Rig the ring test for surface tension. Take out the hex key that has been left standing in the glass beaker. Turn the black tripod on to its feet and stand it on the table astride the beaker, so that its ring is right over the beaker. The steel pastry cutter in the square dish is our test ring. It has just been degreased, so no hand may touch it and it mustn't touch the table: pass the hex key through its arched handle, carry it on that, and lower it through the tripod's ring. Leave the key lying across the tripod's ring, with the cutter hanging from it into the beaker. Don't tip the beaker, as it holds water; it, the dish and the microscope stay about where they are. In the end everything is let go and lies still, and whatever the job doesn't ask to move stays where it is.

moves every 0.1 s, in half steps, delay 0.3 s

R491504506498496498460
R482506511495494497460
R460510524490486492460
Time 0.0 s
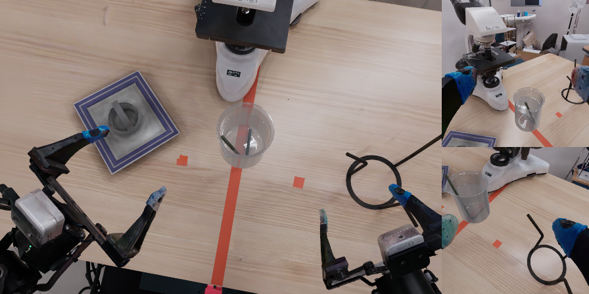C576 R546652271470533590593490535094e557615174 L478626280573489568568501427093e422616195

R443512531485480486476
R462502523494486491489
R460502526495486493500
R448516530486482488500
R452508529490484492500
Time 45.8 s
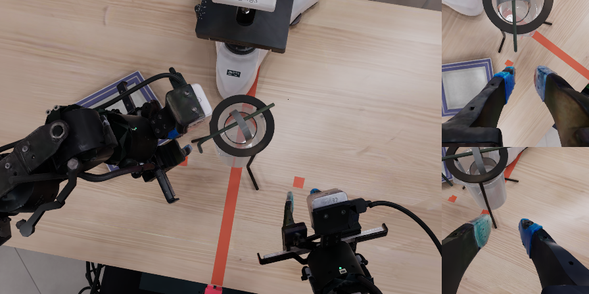C576 R529660274481557580597500523028e563619185 L489653290545587521543500410019e421619249

L499496504
hold
hold
hold
hold
hold
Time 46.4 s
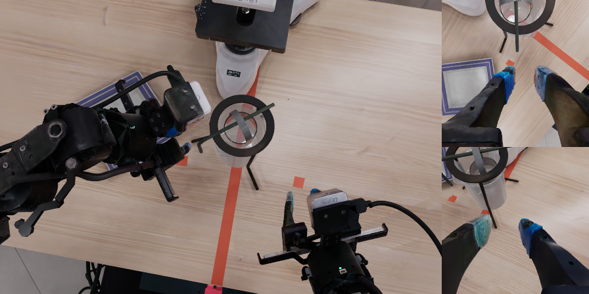C576 R529660274481557580597500523028e563619185 L489653290545586522544500410019e421619249

hold
hold
hold
hold
hold
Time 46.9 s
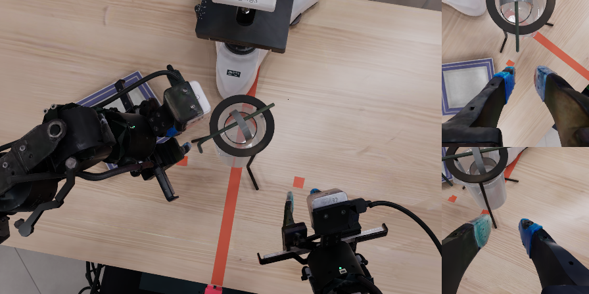C576 R529660274481557580597500523028e563619185 L489653291545586522544500410019e421619249

hold
hold
hold
hold
hold
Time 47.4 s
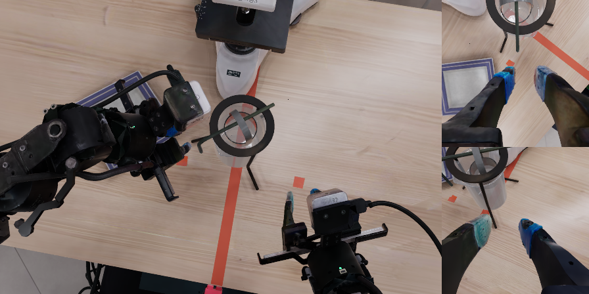C576 R529660274481557580597500523028e563619185 L489653291545586522544500410019e421619249

done
